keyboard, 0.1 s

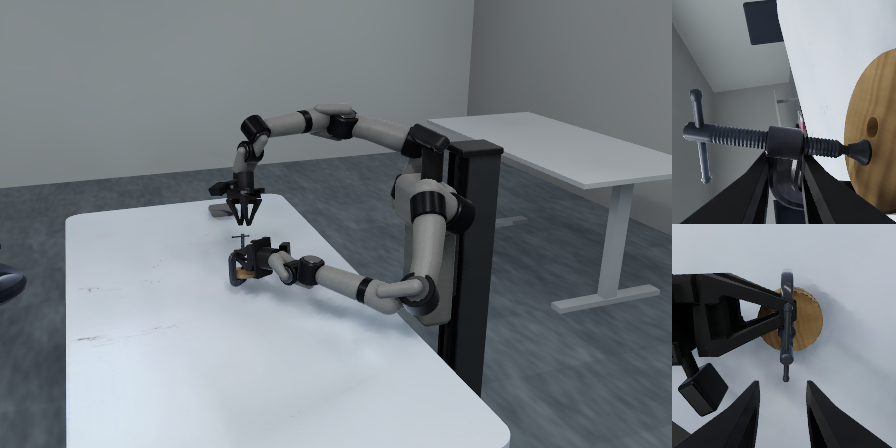R -248 634 1756, 2 96 -28, -79 19 59, 28. L -262 713 1712, -81 14 57, 5 99 -16, 20. Base. Camera 823, 0 34 94, 100 0 0

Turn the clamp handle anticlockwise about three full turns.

R> a3 r1 s1 j1 L> x20
